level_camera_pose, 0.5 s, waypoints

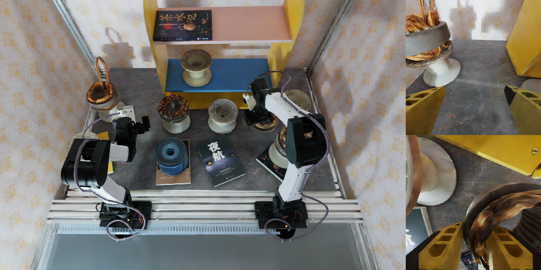R 210 877 552, -7 98 19, 94 1 33, 30. L -327 860 568, -15 38 91, 99 1 15, 93. Camera 949, -1 87 48, 100 1 0
R553719388493598519594501533030 L418715392485538591599501515093

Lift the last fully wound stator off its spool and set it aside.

R554725386493598516595501532000 L418715392485538591599502515093
